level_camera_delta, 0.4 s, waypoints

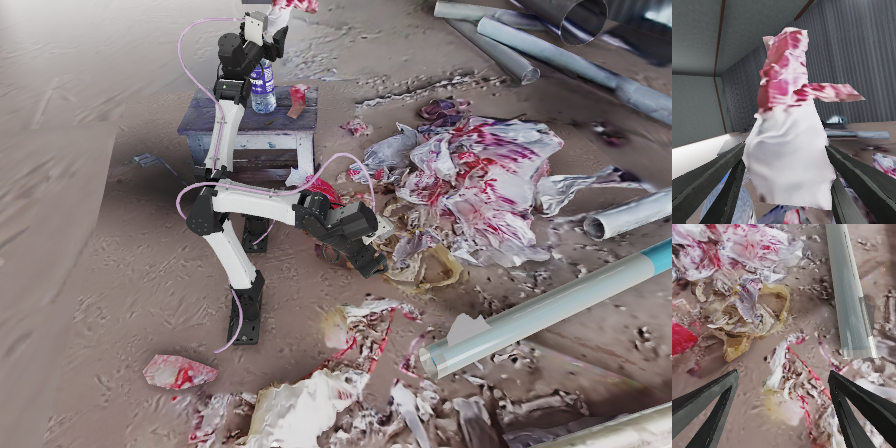R 90 832 801, 58 75 31, 46 1 -89, 89. L -175 446 1314, 48 -40 78, 87 19 -45, 69. Camera 1075, 0 67 74, 100 1 0

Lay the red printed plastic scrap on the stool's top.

R500500500500500500501 L387489537484446476489
